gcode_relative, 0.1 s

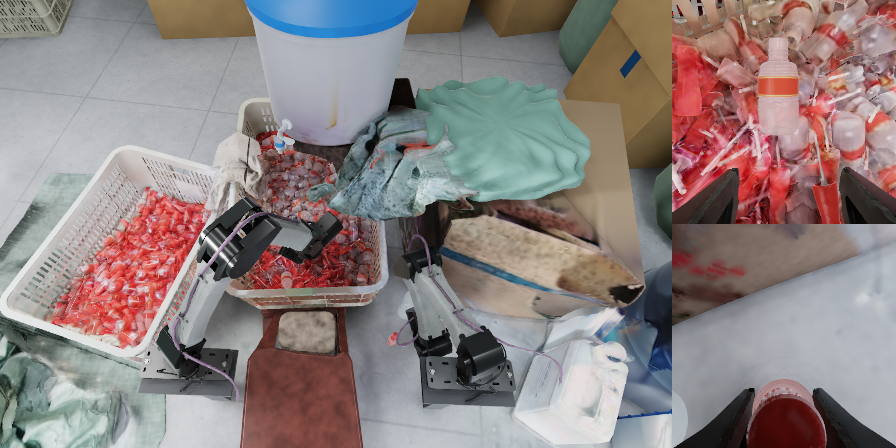R 211 -347 67, 55 -42 -72, -62 -79 -1, 29. L 371 124 304, 51 37 -78, 83 -44 34, 52. Camera -164 -1 1324, 50 0 -86, 3 -100 2

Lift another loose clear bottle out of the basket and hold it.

T1 G91 G1 X0.0 Y-0.4 Z-0.2 A-0.1 B0.0 C-0.2 S0.0
T2 G91 G1 X1.5 Y1.3 Z-1.8 A0.0 B-0.1 C0.2 S52.0
